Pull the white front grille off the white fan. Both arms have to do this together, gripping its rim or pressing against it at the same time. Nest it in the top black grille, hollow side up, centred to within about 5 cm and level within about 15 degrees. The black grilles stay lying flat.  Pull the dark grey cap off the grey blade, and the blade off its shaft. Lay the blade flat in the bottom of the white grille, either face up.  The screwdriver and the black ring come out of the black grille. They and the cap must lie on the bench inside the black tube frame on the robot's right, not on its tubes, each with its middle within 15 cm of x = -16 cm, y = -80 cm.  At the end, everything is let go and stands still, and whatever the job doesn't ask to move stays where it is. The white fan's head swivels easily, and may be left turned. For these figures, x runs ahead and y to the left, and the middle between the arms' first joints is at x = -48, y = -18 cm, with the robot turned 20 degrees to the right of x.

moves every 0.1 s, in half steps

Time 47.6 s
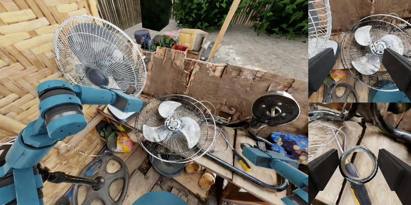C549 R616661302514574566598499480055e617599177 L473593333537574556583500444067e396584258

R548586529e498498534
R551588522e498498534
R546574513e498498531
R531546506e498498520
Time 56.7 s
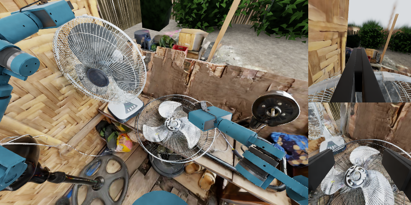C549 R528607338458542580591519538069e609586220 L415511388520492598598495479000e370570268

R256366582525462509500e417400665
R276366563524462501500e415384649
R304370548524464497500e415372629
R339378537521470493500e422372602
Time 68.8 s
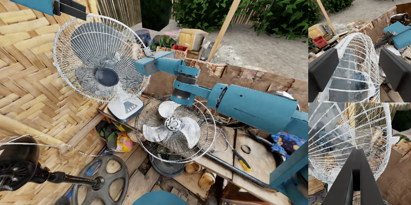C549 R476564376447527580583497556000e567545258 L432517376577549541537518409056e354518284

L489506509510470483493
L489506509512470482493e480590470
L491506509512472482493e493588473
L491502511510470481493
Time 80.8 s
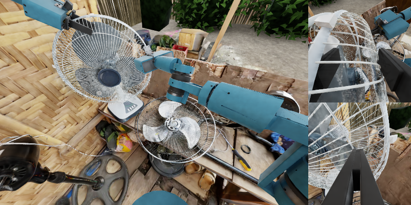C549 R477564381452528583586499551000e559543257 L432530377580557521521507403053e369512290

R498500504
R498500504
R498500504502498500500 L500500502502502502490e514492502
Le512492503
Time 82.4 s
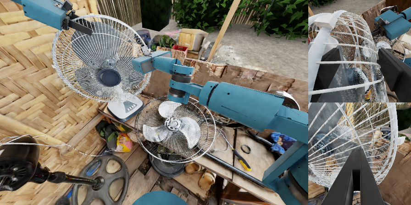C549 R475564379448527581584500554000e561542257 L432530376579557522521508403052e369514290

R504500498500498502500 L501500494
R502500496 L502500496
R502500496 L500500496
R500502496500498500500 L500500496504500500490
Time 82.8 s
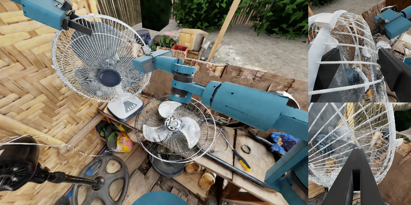C549 R475563379447526581584500555000e563543258 L432530375579557522521509403052e369515290

R502502498 L502500496e500520498
R504500498 L502502496
R502500498500498500500
R500500498 L502500496504502502490
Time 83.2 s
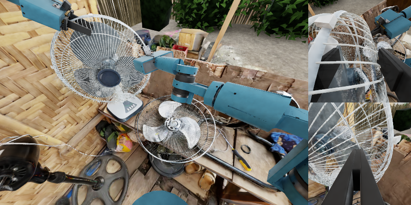C549 R475563378446526580583500556000e564543258 L432530375579557523522509403052e368518289

R502500498 L501500494
R500500496500498500500 L502500496
R502500496 L500502496
L500500496
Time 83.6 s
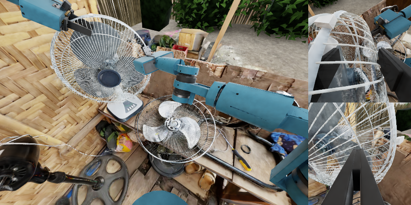C549 R475564377445526579582500557000e566543258 L432529374579557523522510403052e368520289

R500502498 L500500496
R500500500
hold
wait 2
R500502502 L500500504
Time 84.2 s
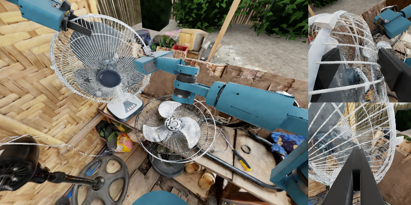C549 R475563377445526579582500557000e565543258 L432529373579556524522510403052e368520289

R498502504 L499500506
R499500506500504498500 L499500506500502500490
R499500506 L501498506
R496500502
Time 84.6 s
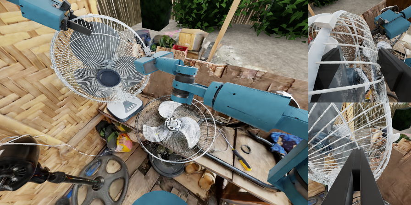C549 R476565378447527580584500555000e564543258 L431530375579557523522509403052e368518289

R498500502 L500500502500502500490
R500498504500502500500 L498500504
R498498504 L498498504
R498498502500502500500 L500498504498500500490
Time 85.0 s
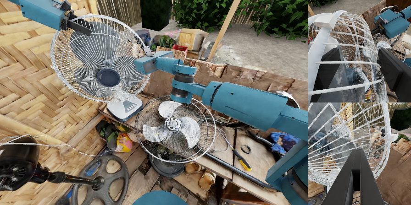C549 R476565379448527581584499554000e562542258 L431530376579557522522509403052e369516290

R498498504 L500498504
R498498504500502500500 L500496504
R498498504 L500498504
R498500502498502500500 L498498504
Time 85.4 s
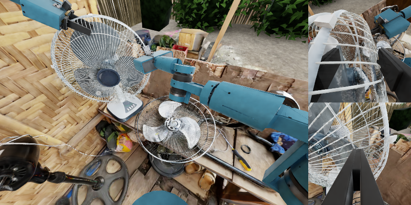C549 R476564380449527582585499553000e560542257 L430530376579557522521508403052e370513290

R498500504 L498498504498500500490
R498498504500502500500 L500496504
R498498502 L500496504
hold
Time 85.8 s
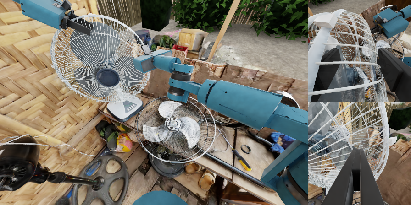C549 R476564381450528582585499552000e559541257 L430530376579558521520507402052e371511290

hold
hold
hold
R498500498 L502500496
R498500496 L503500492498500498490
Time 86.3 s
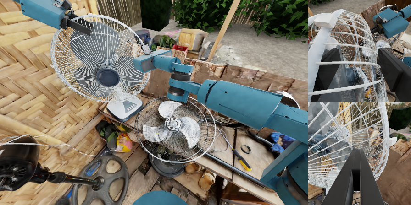C549 R476564381450528582585499552000e559541257 L430530376579558521520507402052e371511290

R498500498500498500500 L503500494
R498502498 L501500494
R500502496500498500500 L501500492
R497500494 L501502492
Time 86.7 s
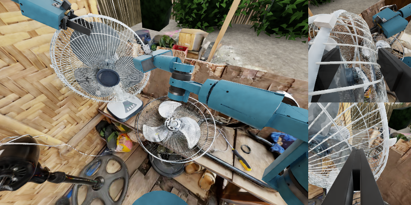C549 R476563380450527582585500553000e560541257 L431530375579558521520508402052e370513290

R498500496 L502500496
R500500496500498500500 L502500496494498499490
R502500496 L501500494492498499490
R502500498502496500500 L501498494494498499490
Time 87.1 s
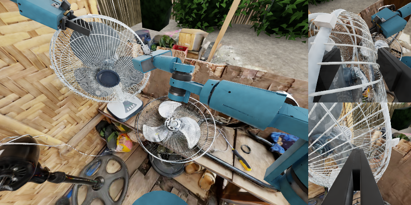C549 R475563379448527581584500554000e561541258 L431530374579558519519506402050e369514290

R500500496 L501498494494498499490
R502502496 L502500496494498499490
L502500496494498499490
R502500498 L502498496494498499490
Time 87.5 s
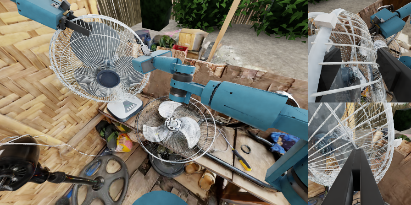C549 R474563378447527580583499555000e562542258 L431530372579559518518505402049e369513290

R500500496500498500500 L502498496494496499490
R500500496 L501500494494496497490
R502500498 L501500494494498497490
R502500498500498500500 L502500496492498499490
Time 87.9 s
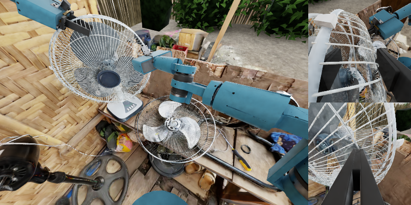C549 R474563377446527580583500556000e563542258 L432529371580558516518503402048e370514290

R502502496 L502500496492496499490
R502500498500498500500 L502498496494496499490
R500500498 L502500496494496499490
L500500498494496499490
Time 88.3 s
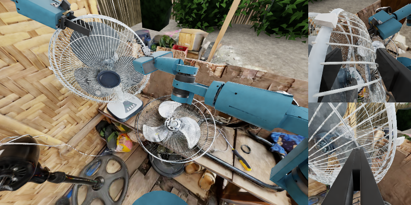C549 R474564377445527579582500557000e565542258 L432529370580559516518502402047e370514290

L500500500494498499490
hold
hold
hold
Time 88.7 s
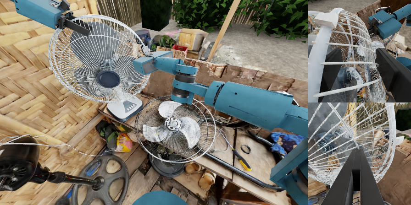C549 R474564377445527579582500557000e565542258 L431529371580559515518501402046e370513290

hold
hold
hold
hold
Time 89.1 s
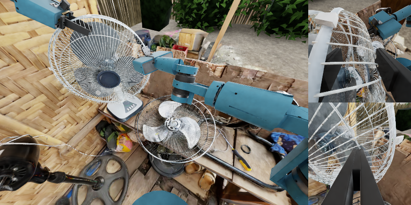C549 R474564377445527579582500557000e565542258 L431529371580559515519499402046e370513290

R500500502 L500500498
R500500504 L502502496
R500502496 L503502490498500500490
R501502492500498500500 L502502484496500498490
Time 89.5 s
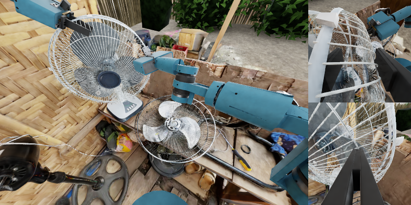C549 R475564377445527579582500557000e566542258 L433529369580559514519498402044e369515290

R503502488500494502500 L504502481496500498460
R505504487500494500500 L504502479496500498460
R505504487500496500500 L503502477494500499460
R504504485502496500500 L505502477494500499460
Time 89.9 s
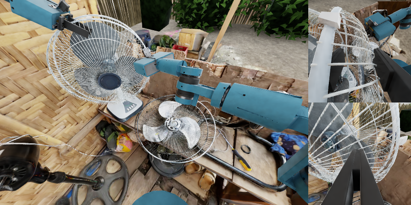C549 R475564374441526577579500561000e570544259 L434530364581558511520492402038e368520289

R506504485502494500500 L505502475494500499461
R504506483500494502500 L505504473496502498464
R505502491 L502504486498502500467
R503504490500498500500 L502504484498502500469
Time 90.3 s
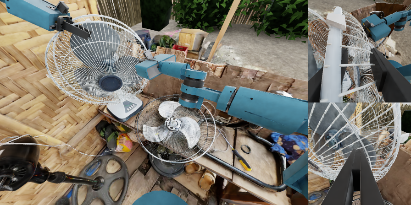C549 R475565371439525575577500563000e574546259 L435530359581558509520487403031e367523288

R504504485500496500500 L503502475496502498470
R503504490 L502502484498502500471
R503504490500496500500 L502502486494502499473
R502504484 L505504475490502497474e508514499
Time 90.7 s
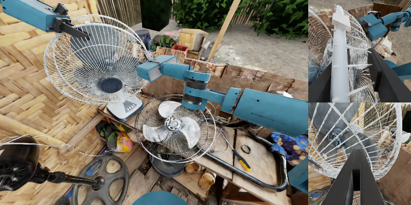C549 R476566368437525573576500565000e578547259 L435531355582557505520480404024e366525288

R505504491 L504502483494500499476e508514499
R505506489500496500500 L504502483490500497478
R504506485 L505504475483502496479
R505504491e507514495 L504504483490502497481
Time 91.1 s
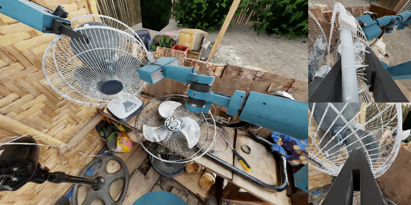C549 R477567366436525572574499567000e581548258 L437532350583556499519471406016e367527287

R501506488500496500500 L502504484490500497484
R502506484 L503504477483500496485
R505504489 L504504483488502497487
R503506492500498500500 L504504483488502497489
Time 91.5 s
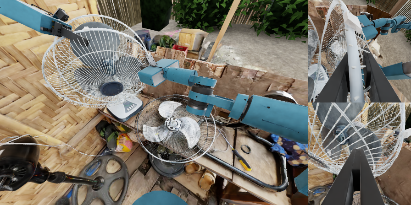C549 R477568363434525571573499568000e583550258 L437532346584554493519460410010e367528287

R503506488500496500500 L505504475481500496490
R503506490 L504504481487500495492
R503504490500498500500 L504506483487502495494
R502506486500496500500 L503508477481502496495
